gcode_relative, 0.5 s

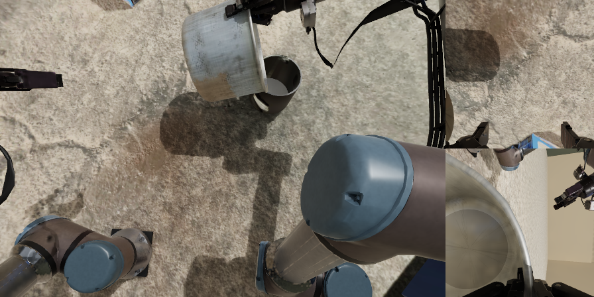R 586 3 400, -18 95 -27, -4 26 96, 4. L 369 364 436, 51 -2 -86, -2 100 -3, 87. Camera 149 -18 830, 26 4 -96, 7 -100 -2

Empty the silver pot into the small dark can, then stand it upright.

T1 G91 G1 X20.3 Y-119.5 Z-12.2 A22.9 B3.8 C0.8 S0.3
